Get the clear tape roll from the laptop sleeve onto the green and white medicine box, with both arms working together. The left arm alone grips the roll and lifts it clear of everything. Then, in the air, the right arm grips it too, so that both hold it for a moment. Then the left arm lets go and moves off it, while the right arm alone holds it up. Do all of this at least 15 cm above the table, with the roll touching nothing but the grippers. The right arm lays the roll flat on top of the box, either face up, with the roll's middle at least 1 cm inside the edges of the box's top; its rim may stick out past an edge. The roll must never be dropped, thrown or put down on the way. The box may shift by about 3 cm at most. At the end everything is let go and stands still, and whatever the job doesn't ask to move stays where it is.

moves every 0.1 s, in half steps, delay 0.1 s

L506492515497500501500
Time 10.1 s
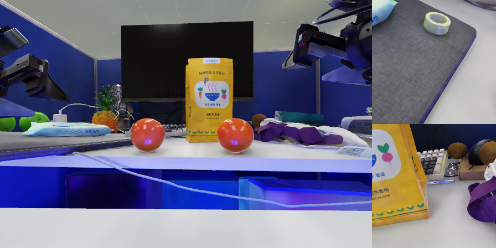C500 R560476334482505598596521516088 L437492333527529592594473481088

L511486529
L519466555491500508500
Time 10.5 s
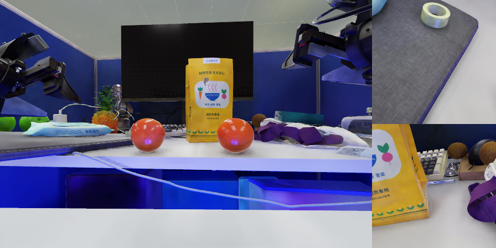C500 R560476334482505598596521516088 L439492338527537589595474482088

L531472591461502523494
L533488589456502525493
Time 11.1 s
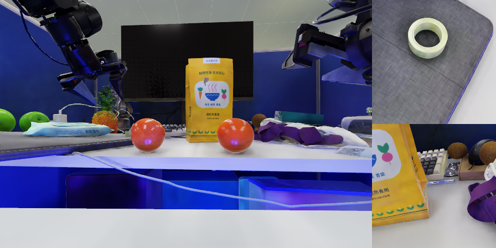C500 R560476334482505598596521516088 L451485369516575564599490487079

L519530561456504523495
L513536544466502518495
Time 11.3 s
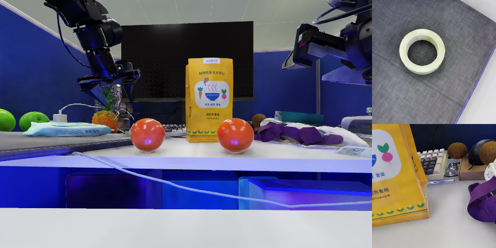C500 R560476334482505598596521516088 L454486375513582555599494487078

L508538532477502513500
L502528518489500507500
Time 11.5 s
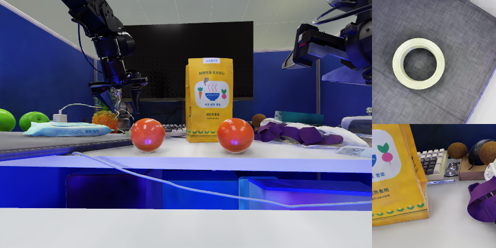C500 R560476334482505598596521516088 L456490381508589545599498487074

L499518510
L498504506
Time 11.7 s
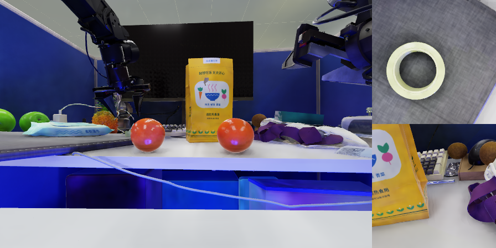C500 R560476334482505598596521516088 L456494383506591541599499487073

L498500506
L497498503
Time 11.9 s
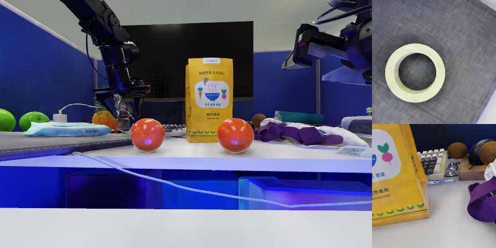C500 R560476334482505598596521516088 L457495383506591540599500487073

L497496503
L497496503
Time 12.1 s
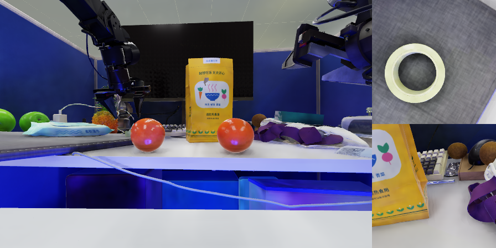C500 R560476334482505598596521516088 L457495384506591541599500487073

L497496501
L497496503
L497496501
L497496501
L497496501
L497496501
L497496501
L497496501
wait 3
L501510511
L499522521
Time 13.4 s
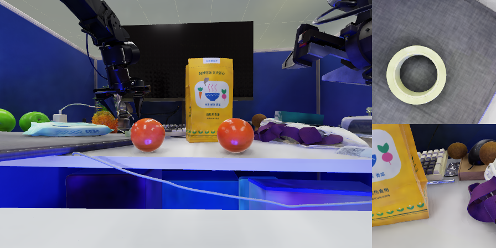C500 R560476334482505598596521516088 L457495384505591541599500487073

L500540532
L501548536
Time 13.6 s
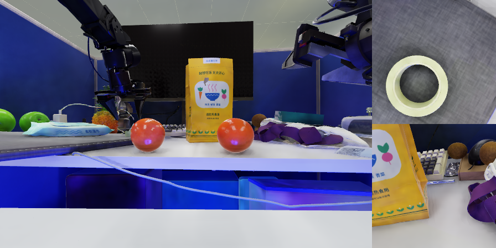C500 R560476334482505598596521516088 L456496386505591541599500487073

L504546533
L504540527
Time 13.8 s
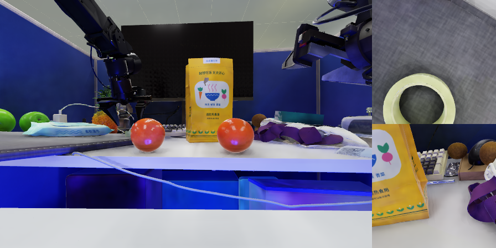C500 R560476334482505598596521516088 L456502389504591540599501487073

L504528518
L504520514
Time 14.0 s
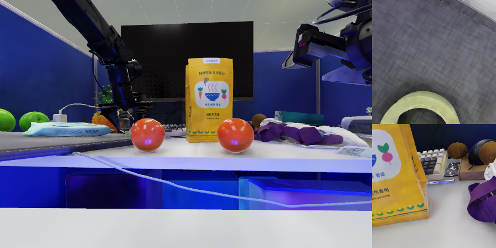C500 R560476334482505598596521516088 L456505391504591540599501487073

L505512510
L504508506
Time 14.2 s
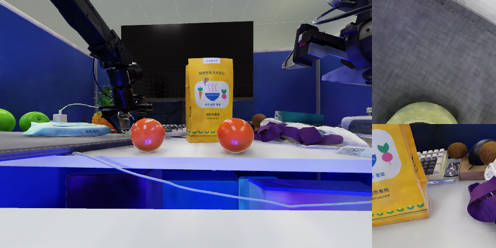C500 R560476334482505598596521516088 L456507393504591541599501487073

L504506501498502499460
L504504501498502499460
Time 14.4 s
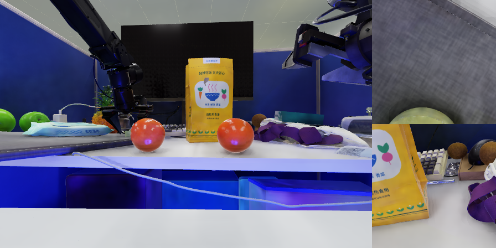C500 R560476334482505598596521516088 L456508393504591541599501487073

L503504499498502499460
L501504496498500499460
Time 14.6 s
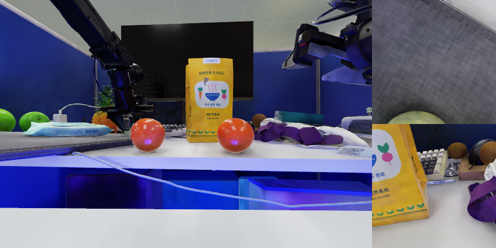C500 R560476334482505598596521516088 L456508394504591541599501487043

L503504497499500497460
L503504497499500497460
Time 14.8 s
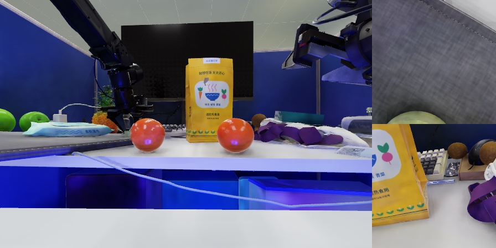C500 R560476334482505598596521516088 L456508394504591541599501487043

R491494501 L503488491
R480486504499498502500 L503470484
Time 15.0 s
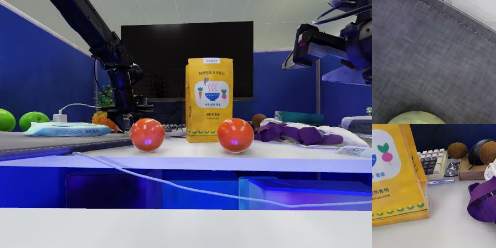C500 R560476334482505598596521516088 L456508394504591541599501486043

R468470506503494509500 L511442468492498491490
R460454507506490515500 L522422459487494481490
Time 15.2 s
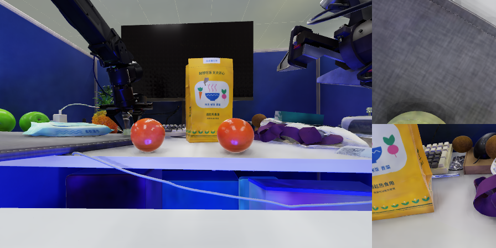C500 R556476334480508598596521518088 L456505392505592540599501487043

R453452509505484523495 L534420450477490467490
R453452509506480527495 L535428446469486460490
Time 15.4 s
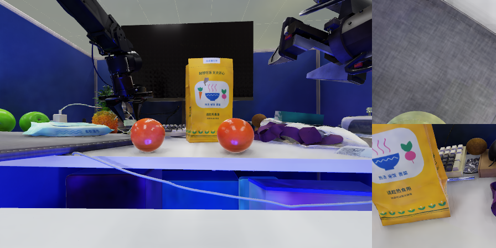C500 R552473335475506597594526523087 L458496389510592537599494489043

R449454508507476530500 L539438441462486456490
R446452505507474530500 L539440441462484456490
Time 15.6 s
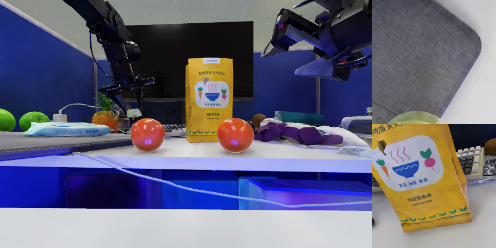C500 R548470336469504595590533528084 L462489385521593529598480494043

R444450504507474530500 L544442439463484454490
R444452504507474530500 L546444439463484454490
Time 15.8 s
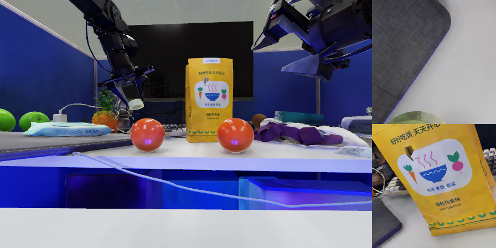C500 R544468336463501593586538534083 L464485382529593522595470500043

R444454504506474532500 L549438441463486452490
R444452504506474532500 L551436443463486452490
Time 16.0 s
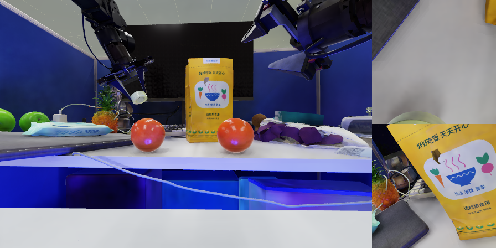C500 R538465337455498589579545541083 L468480377541590514590458509043

R446450505506474532494 L552436446463486452490
R446450505507474530494 L551434448463484452490
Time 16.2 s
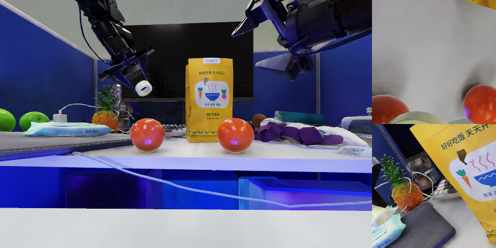C500 R532462338447492584569554548082 L473473371556583505581444520043

R444454502507474530495 L553432448463484452490
R444454502506474532500 L553432448463486452490
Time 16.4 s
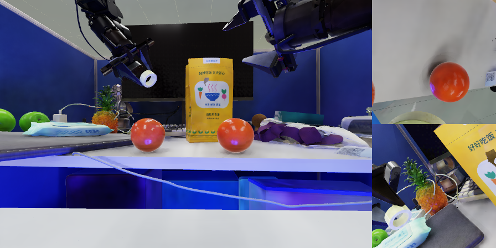C500 R526460339441487580560559554078 L477468367567574500571436531043

R444456502506474532500 L554432453463486452490
R444456502506474532500 L556428453463486452490
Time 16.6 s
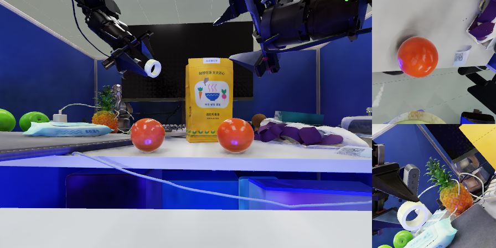C500 R522458339437483576552563558076 L480463364574567498563432539043

R446458503508476528500 L554426457467488453490
R450458504506478525500 L551426462470488456490
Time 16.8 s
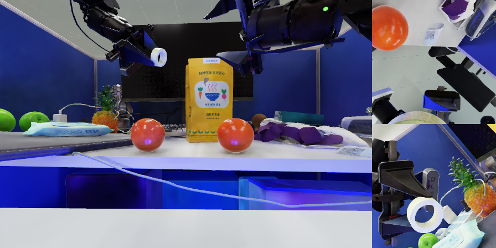C500 R515455340432476569539567563076 L486456359585553495548429551043

R456464504504484520500 L542432470477492467490
R463472504504490514500 L536436474483496475490
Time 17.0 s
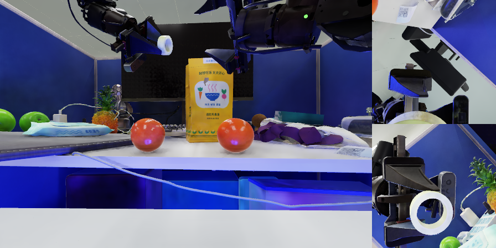C500 R510452341429470564530569566076 L490451356590543495537428559043

R477480507504496508500 L525454481488500485490
R489484507 L518468485492502491490
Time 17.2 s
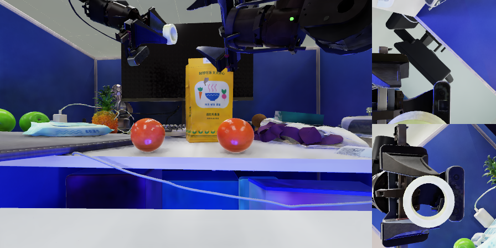C500 R507450342428468561526570567076 L493446354593537495532428562043

R496488505 L508482490496502494490
R499492502 L505488491
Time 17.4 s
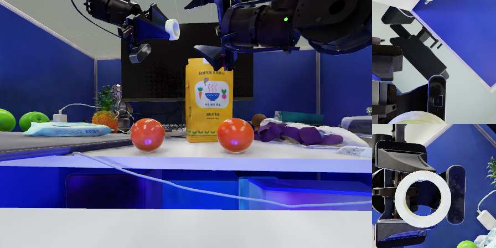C500 R506449342428467561525569568076 L494444354593536495531429564043

R502494501 L503490492
R502494501 L503492492
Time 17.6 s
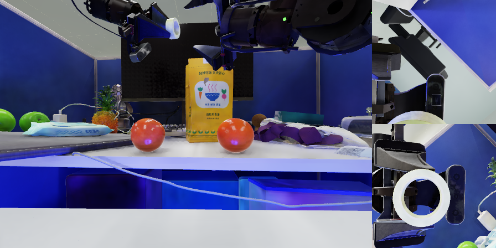C500 R506449342428467561525569568076 L495443354593536495531429563043

R502494501 L503494492
R502494501 L503494492
R502494501 L503494492
R502494501 L503494492
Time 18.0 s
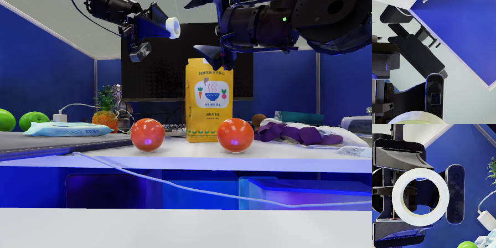C500 R506449342428467561525569568076 L495443354593535495531429564043

R502494501 L501496496
R500494500
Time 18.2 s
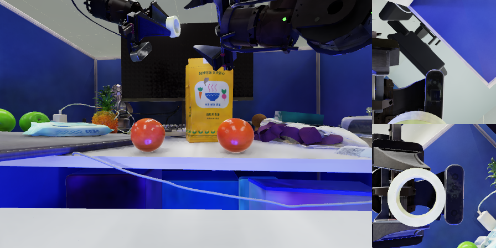C500 R506449342428467561525569567076 L495443353594535494530429564043

R500494500
hold
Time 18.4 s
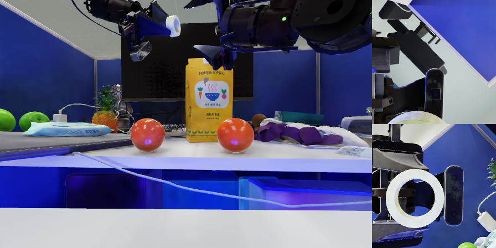C500 R506449342428466561525569567076 L495443353594534494530429564043

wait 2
R492490510500498500500
R485482520
